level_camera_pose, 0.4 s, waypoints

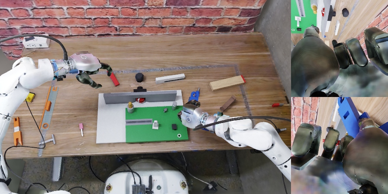R 200 942 448, 14 87 48, 96 1 -30, 33, tips 41 -140 240, 42 -185 242, 32 -140 150, 53 -143 142, 67 -149 120. L -171 813 527, 38 92 -6, 53 -17 83, 45, tips -9 140 240, -10 197 238, 4 149 142, 22 154 132, 41 162 118. Camera 1123, 0 88 48, 100 0 0
R550736362514587548596501470033t500500500i500500500m500500500r500500500l500500500 L457703382538592494553483583045t500500500i500500500m500500500r500500500l500500500

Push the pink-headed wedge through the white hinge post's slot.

R515748351507586550599500486000
